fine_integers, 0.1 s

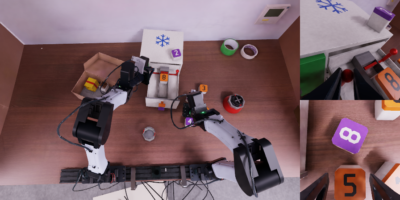R 307 -185 42, 48 -6 -88, -12 -99 0, 59. L 496 17 121, 65 -67 -36, -59 -74 31, 17. Camera 29 34 894, 36 -1 -93, -2 -100 0
30746,-18547,4197,30113,-1824,7713,5895,49634,1746,12073,21282,-4973,12580,1663

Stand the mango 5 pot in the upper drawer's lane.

30448,-18639,3912,30102,-1693,7593,5984,49626,1747,12073,21282,-4960,12577,0
